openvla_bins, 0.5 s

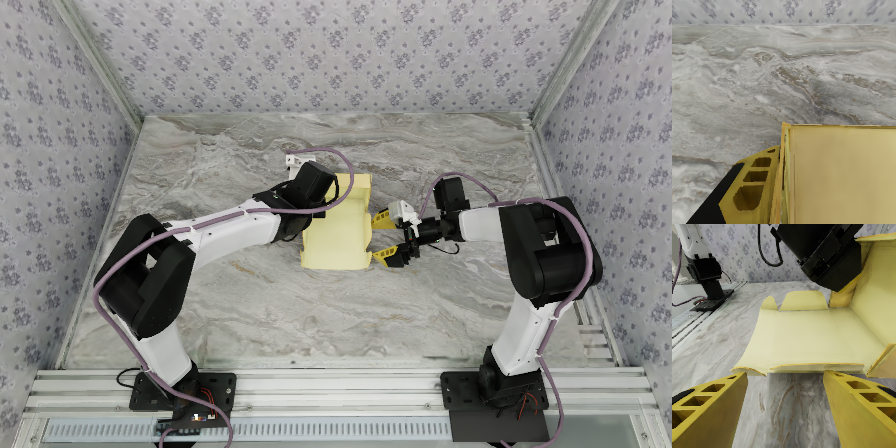R 89 36 879, -96 19 23, -4 -84 53, 68. L -73 -67 907, -1 -29 96, 100 0 1, 5. Camera 855, -1 -50 -86

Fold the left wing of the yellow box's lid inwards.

128 128 128 129 128 129 188 128 128 128 128 128 128 0
